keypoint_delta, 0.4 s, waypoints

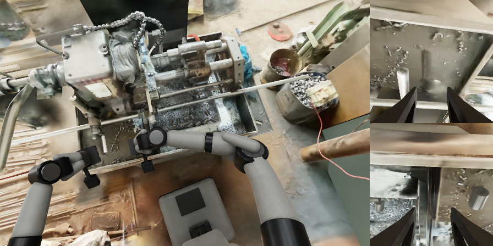R -172 831 142, -6 99 15, -96 -2 -28, 39. L -374 785 92, -11 96 26, -93 -1 -36, 34. Camera 986, 0 96 28, 100 0 0

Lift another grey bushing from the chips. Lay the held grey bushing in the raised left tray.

R650513604483508477473491454 L594510522499500507511501500
